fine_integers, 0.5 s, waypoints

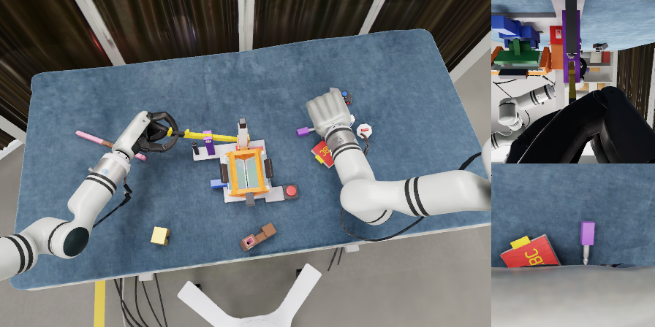R 483 -228 58, 5 7 -100, 98 18 7, 24, tips -17 97 108, -35 118 134, -30 86 77, -42 86 60, -61 81 54. L 480 115 122, 0 -98 -17, 100 0 1, 7, tips 7 96 104, 32 107 136, 31 83 84, 45 84 67, 61 81 58. Camera 147 10 760, 35 -5 -93, -14 -99 0
48281,-22784,5813,-20063,-24089,-1376,2434,-1739,9696,10802,-3497,11847,13388,-3013,8633,7742,-4211,8560,5999,-6101,8058,5386,48001,11487,12155,13384,13311,-11139,676,730,9566,10422,3166,10655,13619,3078,8319,8373,4454,8391,6747,6088,8077,5769

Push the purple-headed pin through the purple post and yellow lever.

49892,-20129,4353,-20231,-24092,40,3221,-1730,9709,10777,-3494,11815,13379,-3013,8633,7742,-4205,8564,5988,-6100,8058,5386,47996,11483,12151,13394,13326,-11132,0,739,9559,10450,3167,10657,13620,3077,8319,8373,4454,8391,6747,6088,8077,5769
